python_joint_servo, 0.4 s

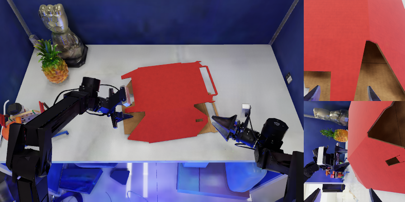R joints -20 93 28 42 -69 57, 347 -254 118, 62 76 -17, 3 -24 -97, 49. L joints -15 125 90 -26 48 57, 448 52 59, 10 -80 -59, -99 -11 -2, 49. Camera 4 -4 846, 52 -4 -85, -7 -100 0
right.servo_j([-0.343, 1.624, 0.484, 0.739, -1.209, 1.001])
right.gripper.move(0.049)
left.servo_j([-0.265, 2.181, 1.572, -0.450, 0.831, 0.992])
left.gripper.move(0.049)

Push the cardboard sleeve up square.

right.gripper.move(0.050)
left.servo_j([-0.204, 2.122, 1.584, -0.587, 0.883, 1.065])
left.gripper.move(0.050)
